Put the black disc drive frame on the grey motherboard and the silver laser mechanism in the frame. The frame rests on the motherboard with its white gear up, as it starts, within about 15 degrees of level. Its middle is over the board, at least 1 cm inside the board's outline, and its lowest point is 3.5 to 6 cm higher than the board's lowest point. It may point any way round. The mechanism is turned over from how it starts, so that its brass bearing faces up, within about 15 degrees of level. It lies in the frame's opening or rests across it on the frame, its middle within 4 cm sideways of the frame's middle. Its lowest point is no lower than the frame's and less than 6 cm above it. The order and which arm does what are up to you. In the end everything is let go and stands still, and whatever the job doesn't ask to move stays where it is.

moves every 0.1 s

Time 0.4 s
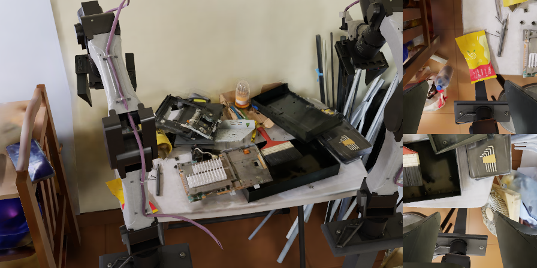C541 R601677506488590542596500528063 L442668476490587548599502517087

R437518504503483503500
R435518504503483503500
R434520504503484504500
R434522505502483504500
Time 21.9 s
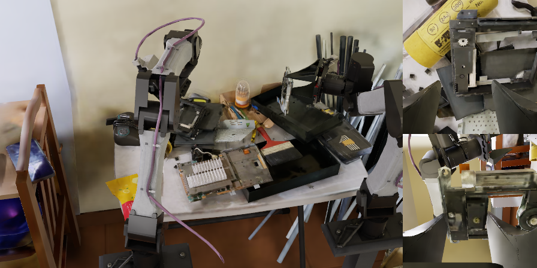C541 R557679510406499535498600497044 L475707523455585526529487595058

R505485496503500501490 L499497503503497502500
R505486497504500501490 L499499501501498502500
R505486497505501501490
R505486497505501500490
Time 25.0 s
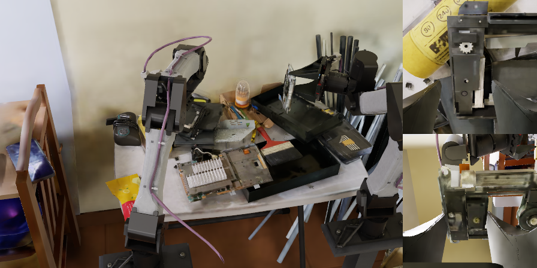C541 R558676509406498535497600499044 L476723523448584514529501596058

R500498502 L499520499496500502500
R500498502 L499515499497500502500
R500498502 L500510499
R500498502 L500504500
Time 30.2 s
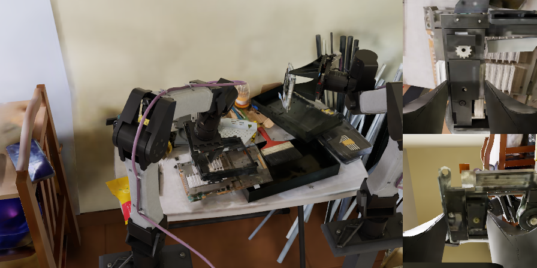C541 R558675509406497535497600500044 L499721477483593533596507528040

L512501490502507495490
L509493496503505495490
L507488501504503495490
L507489502504503495490
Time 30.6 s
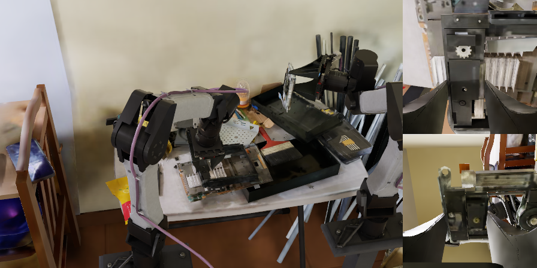C541 R558675509406497535497600500044 L500724474485593533597507525040

L508488502504503495490
L507488502504503495490
L507488502504503495490
L507488502504503495490
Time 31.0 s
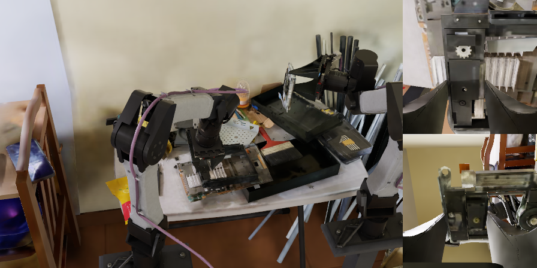C541 R558675509406497535497600500044 L500725474485593533597507525040

L508488503504503495490
L507488503504503495490
L507488503504503495490
L507488502503503495490
L507488503503502495490
L507487503504502495490
L507487503504502495490
L507487503504502495490
L507487503504502495490
L507487503504502495490
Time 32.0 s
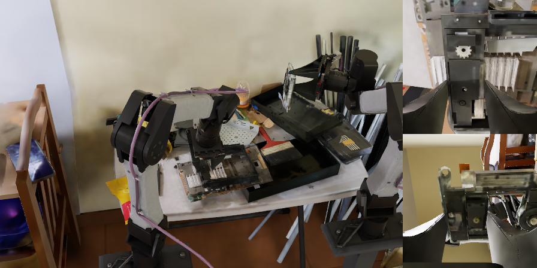C541 R558675509406497535497600500044 L500725474485593533597507524040

L507487503504502495490
L506489503503502496490
L505493502502502498490
L504497502
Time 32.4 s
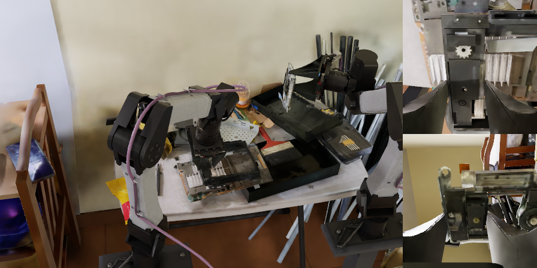C541 R558675509406497535497600500044 L501722474489593535597503523040

L503497502
L502497503
L502497503
L502500503
L502503502
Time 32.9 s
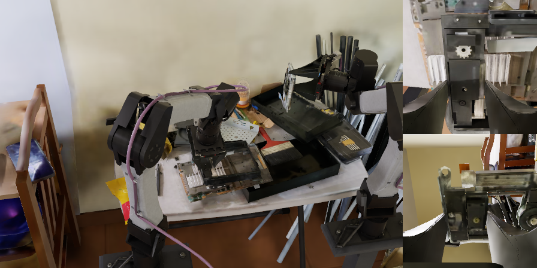C541 R558675509406497535497600500044 L501722474489593536597503523040

L500506501500500500490
L499507499
L499508500
L500509501
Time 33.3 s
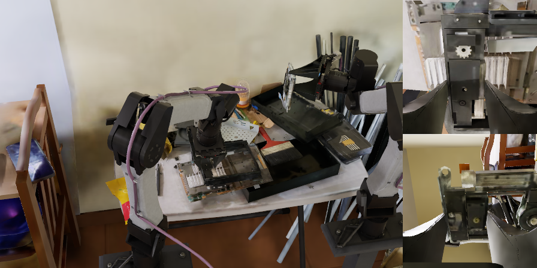C541 R558675509406497535497600500044 L502723475490592537597501523040

L499511500
L498513499
L498514499498500502490
L498514498497500502490
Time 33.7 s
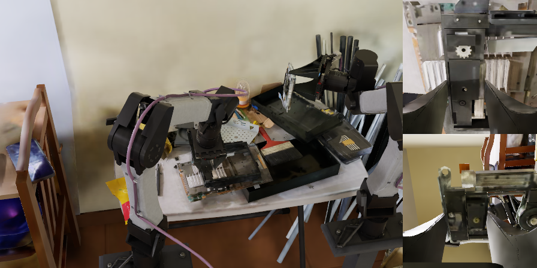C541 R558675509406497535497600500044 L502725475490592538597501523040

L498515499497500502490
L498516499497500502490
L498517498497500502490
L498517498497500502490
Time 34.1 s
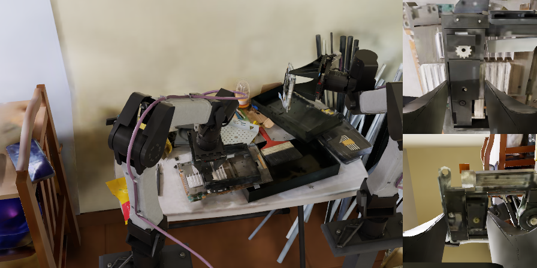C541 R558675509406497535497600500044 L502727475491592538597500523040

L498515498497500502490
L500500500500500500490
hold
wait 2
L500501500500500500529
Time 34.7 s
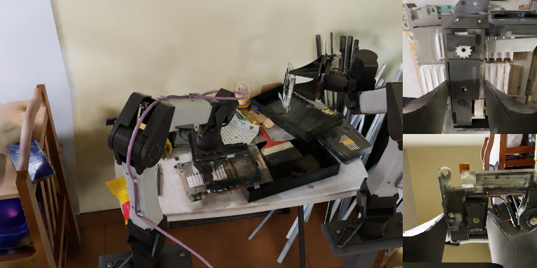C541 R558675509406497535497600500044 L502727475491592539597500522041

L500500500500500500529
L500501500500500500525
hold
hold
